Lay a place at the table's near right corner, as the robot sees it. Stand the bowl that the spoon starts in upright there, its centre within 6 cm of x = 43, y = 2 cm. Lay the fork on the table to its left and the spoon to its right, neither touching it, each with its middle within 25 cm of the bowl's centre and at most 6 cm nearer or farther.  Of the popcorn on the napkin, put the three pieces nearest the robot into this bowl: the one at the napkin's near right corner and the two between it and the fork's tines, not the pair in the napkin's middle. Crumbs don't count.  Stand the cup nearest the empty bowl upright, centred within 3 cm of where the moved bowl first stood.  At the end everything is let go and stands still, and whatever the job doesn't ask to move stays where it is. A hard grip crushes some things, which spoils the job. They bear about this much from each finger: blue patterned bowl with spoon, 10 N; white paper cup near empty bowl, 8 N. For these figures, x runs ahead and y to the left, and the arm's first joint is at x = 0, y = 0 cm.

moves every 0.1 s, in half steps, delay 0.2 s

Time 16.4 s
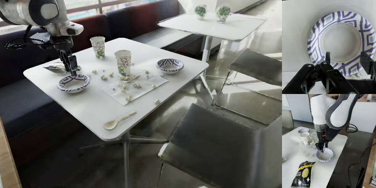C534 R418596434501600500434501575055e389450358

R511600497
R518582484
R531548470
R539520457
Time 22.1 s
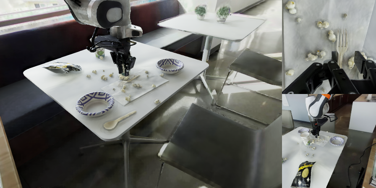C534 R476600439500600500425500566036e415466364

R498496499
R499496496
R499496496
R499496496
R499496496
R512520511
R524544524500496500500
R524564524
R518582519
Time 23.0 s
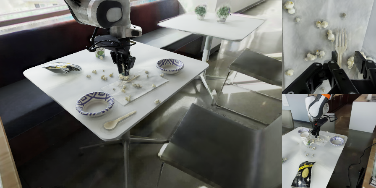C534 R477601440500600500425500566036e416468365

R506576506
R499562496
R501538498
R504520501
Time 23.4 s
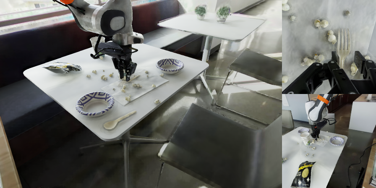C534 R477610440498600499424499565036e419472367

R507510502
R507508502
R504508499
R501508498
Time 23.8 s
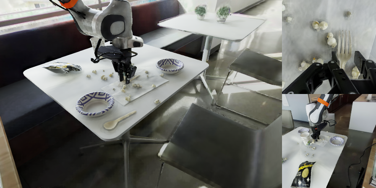C534 R477612440499600500424499565036e420474368

R499506498
R499504498
hold
hold
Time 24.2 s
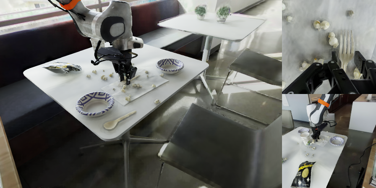C534 R477613440500600500424500565036e420474368

hold
hold
hold
R500498500500500500464
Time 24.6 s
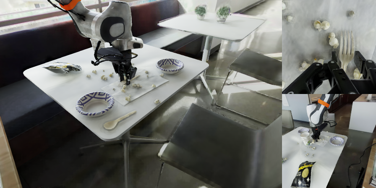C534 R477613440500600500423500564036e419474368

R501498502500500500464
R499498502500500500467
R499498502500500500477
R499498502500500500478
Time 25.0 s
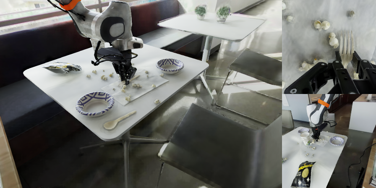C534 R477613440500600500423500564022e419474368

R500498500500500500478
R500498500500500500478
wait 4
R500484500
R500468500
R500440500
R497416497
R494428494
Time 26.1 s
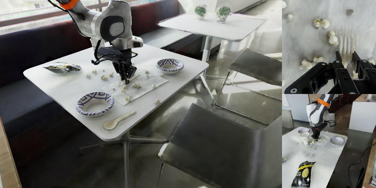C534 R478610441501600501423500564022e419472368

R488450489
R484476488497502505490
R481496487497502505490
R482502489498502507490
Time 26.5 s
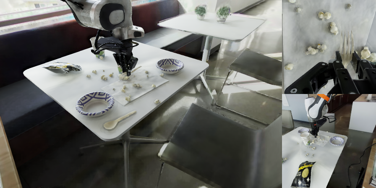C534 R479601442503600501423501564022e417469366

R483500491497502505490
R486498494
R491494497
R494494500
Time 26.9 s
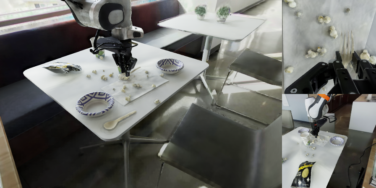C534 R478602440501600500424501564022e416468366

R496494501
R498496501
hold
hold
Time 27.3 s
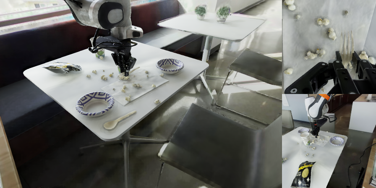C534 R477601440500600500424500565022e416468365

hold
R467490473
R433478445500504500490
R392470420502508499490
R367462405503512497490
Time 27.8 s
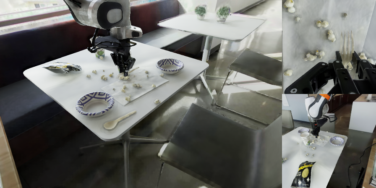C534 R472601436499600499424500565022e412463363

R350462397503516497490
R340464394503518495490
R344476407503520495490
R352488419505520494490
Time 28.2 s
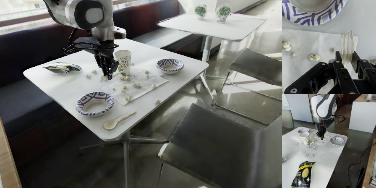C534 R454598424498600498427500569022e404455356

R382524448505520494490
R410556471505520494490
R451576496505516494490
R483584512505514496490
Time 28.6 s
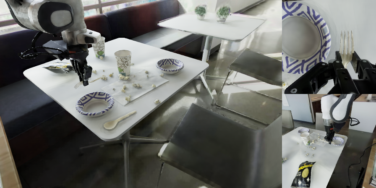C534 R433599414498600498433500575022e395448351

R502574514503508497490
R511562509503504495490
R512546507
R511532507
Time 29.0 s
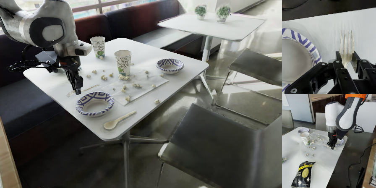C534 R428609412498600499437499578022e396450354

R509520510503502495514
R512512511503502495514
R512508511503500495514
R512508513503500495507
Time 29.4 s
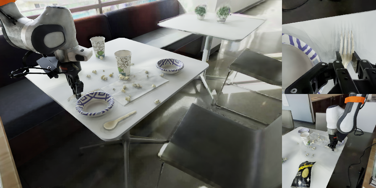C534 R428611411498600499438500578029e398452357

R512508513
R512508513
R512508513
R510508512
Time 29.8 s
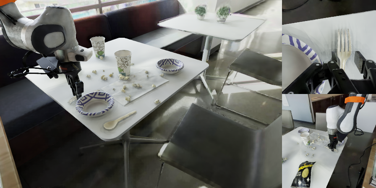C534 R428611411498600499438500578037e398452357

R507508508
R504508507
R504504507
R504502505
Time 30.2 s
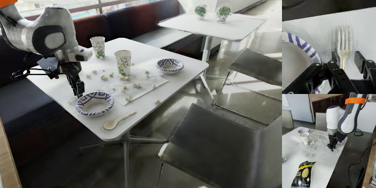C534 R429612412500600500438500578037e399452357

R504500505
hold
hold
hold
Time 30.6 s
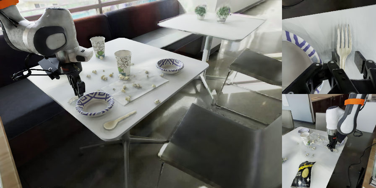C534 R430612413500600500438500578037e399453358

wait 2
R496472493
R492444488
R527426513498490501500
R559412536498480501500
R616440567501460502500
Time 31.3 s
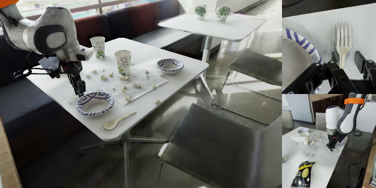C534 R430610413501600500437501578037e399452357

R663474589501442502500
R682500585499430504500
R687518579498424507500
R662522566498426507500
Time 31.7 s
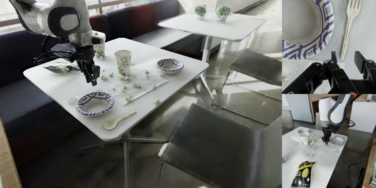C534 R450600423503600501421502562037e402453355

R639514558498430507500
R590498535500444506500
R551482518500454506500
R519480509502470506500
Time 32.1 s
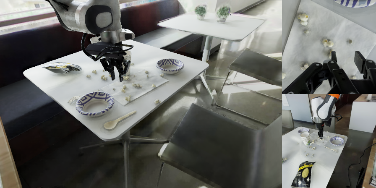C534 R474602430503600499406503533037e413461359

R502482506502480506500
R494486506502488506500
R491488505501492504500
R493490504501492504500
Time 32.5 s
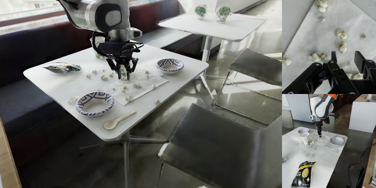C534 R477601430502600500403502523037e417464359

R495490504501494504500
R496490501501494504500
R498490501
R498494499
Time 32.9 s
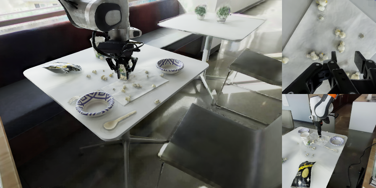C534 R477600431501600500402501521037e417463358

R498496499
R496496499
R496496499
R496498499
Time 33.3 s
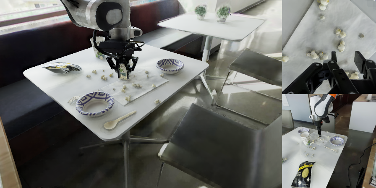C534 R477600431500600500402500519037e417463358

R498498499
hold
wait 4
R506524506
R515548516
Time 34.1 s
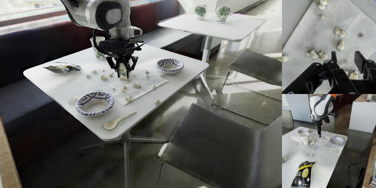C534 R477599431500600500402500520037e417464358

R515570516
R517588516
R514582510
R509568502
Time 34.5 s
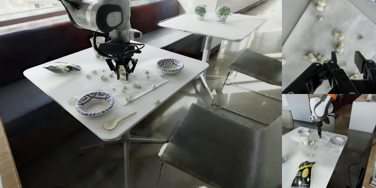C534 R476604431498600500402498520037e419465359

R511546503
R514526506500500494500
R515516508500498494500
R515512508500498494500
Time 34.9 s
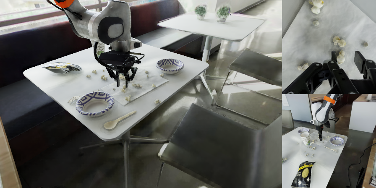C534 R475611430497600500402497521037e421469361

R515512508500498494500
R515512508500498494500
R515512508500500494500
R511512507
